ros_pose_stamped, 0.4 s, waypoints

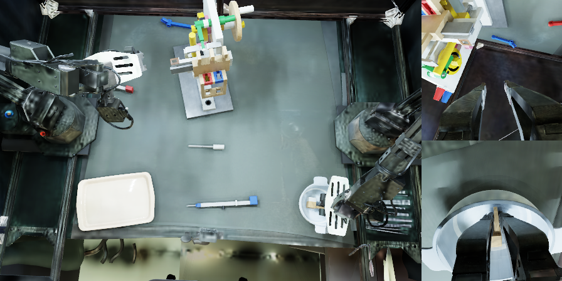R -226 -317 18, 0 1 -100, -99 14 0, 5. L 79 189 308, 60 -30 -74, 5 94 -34, 22. Camera -303 -5 972, 27 2 -96, 4 -100 -1
right_pose: {position: {x: -0.2257, y: -0.3171, z: 0.0177}, orientation: {x: -0.655, y: 0.756, z: 0.003, w: 0.003}}
right_gripper: {position: 0.0047}
left_pose: {position: {x: 0.0787, y: 0.1889, z: 0.3077}, orientation: {x: -0.032, y: 0.932, z: -0.170, w: 0.318}}
left_gripper: {position: 0.0223}

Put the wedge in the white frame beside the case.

right_pose: {position: {x: -0.2251, y: -0.3152, z: 0.0197}, orientation: {x: -0.654, y: 0.757, z: 0.006, w: 0.004}}
right_gripper: {position: 0.0000}
left_pose: {position: {x: 0.0768, y: 0.1871, z: 0.3090}, orientation: {x: -0.025, y: 0.933, z: -0.169, w: 0.317}}
left_gripper: {position: 0.0219}
